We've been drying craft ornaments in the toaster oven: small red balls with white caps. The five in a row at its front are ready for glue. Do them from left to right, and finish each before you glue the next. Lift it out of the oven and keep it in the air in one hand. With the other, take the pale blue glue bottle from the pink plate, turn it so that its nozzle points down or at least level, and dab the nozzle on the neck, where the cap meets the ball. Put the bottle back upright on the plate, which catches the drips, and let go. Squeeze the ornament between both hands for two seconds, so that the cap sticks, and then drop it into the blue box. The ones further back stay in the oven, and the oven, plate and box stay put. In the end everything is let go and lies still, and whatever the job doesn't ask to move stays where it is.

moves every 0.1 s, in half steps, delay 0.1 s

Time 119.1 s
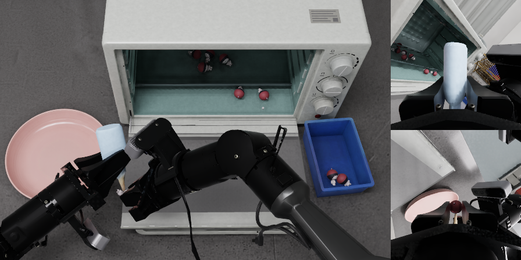C561 R479691322428569501457455422019 L478679336576493565546435440026

L505514496
R498496501 L503512497
R498496501 L503512497
R498496501 L503512497
R498496501 L503510497
R498496501 L503512497
R498496501 L503512497
R498496501 L503510497
R498496501 L503510497
R498496501 L503512497
L503512497
L503510497
L503512497
L505498507
L509484516
L510466530496502502500
L512454540496500500500
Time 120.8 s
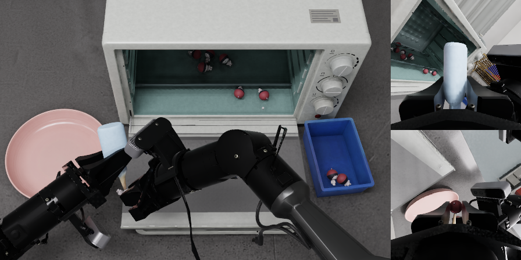C561 R479690322427569501457456422018 L479678337576494564545434440025

L500466537481500490500
R502504499 L489482531468498481500
R500504500 L472502527445494466500
L457512528431490457500
L446518531417486445500
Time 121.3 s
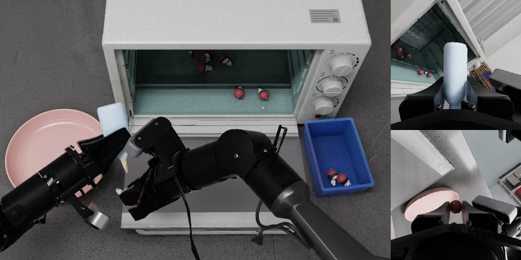C561 R479690322427569501457455422018 L478674343576497565536418455025

L439520531412484437500
R500506506506494500500 L438518528411480430500
R501508513515490500500 L436518528411478430500
R502514525534480499500 L436520528412474428500
R502520538547474498500 L433520527414472427500
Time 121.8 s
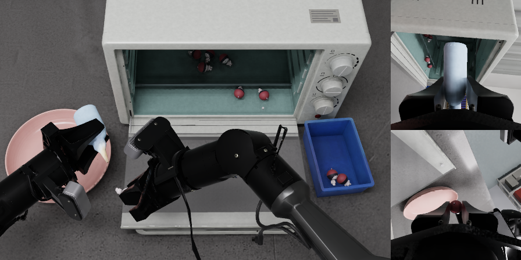C561 R479690323427568502460460418018 L467681348569509572495401516025

R503528549561466495500 L433520527416468426500
R503532555569462494500 L431520528418466426500
R505532554565462491500 L432522530422462424500
R505530550561466490500 L430524531423460423500
R504526537546474492500 L432532530429460425500
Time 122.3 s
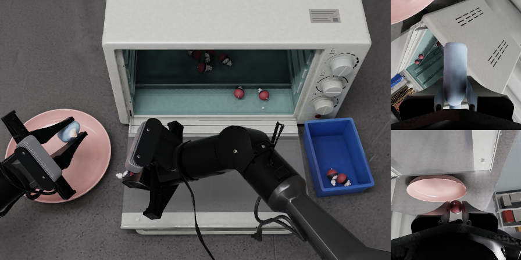C561 R479694332426566512482499402018 L456686351560519578443443558025

R503518529536480494500 L433536527432460428500
R504514516519490494500 L446550522448466446500
R506512509509496496500 L458560519463474463500
R506510504 L472568511482484483500
R505510502 L481570506491490493500
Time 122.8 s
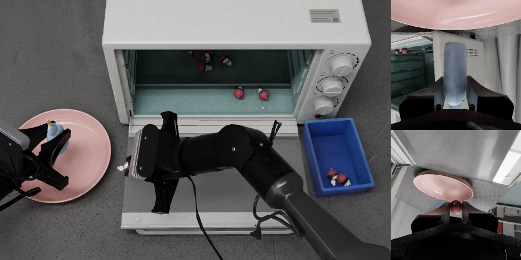C561 R479695337426565517493519402018 L447698355552529580416499555025

R507512501 L488556503
R506512500 L493538503
R506512500 L494522502506498504500
R506512500 L494514502506498504500
R506510500 L496502502506500504500
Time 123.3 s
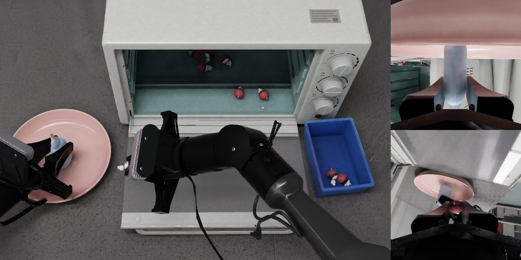C561 R479695337426565518493519402018 L446708355551531580415501553025

R504510500 L496496502
R504508500 L498490501505500502540
R504508500 L498490501505500502540
R504508500 L498490501503500503527
R504508500 L497492499503500503508
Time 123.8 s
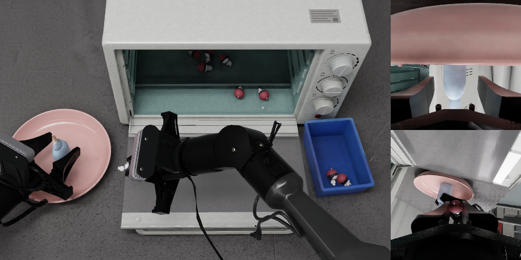C561 R479696337426565517493519402018 L446709355551530581415501553064

R504506500 L497492499
R504506500 L497492499
R504506500 L497492499
R504506500 L489484489
R504506500 L483476479
R503504501 L472460462
R503504501 L467450446501500502500
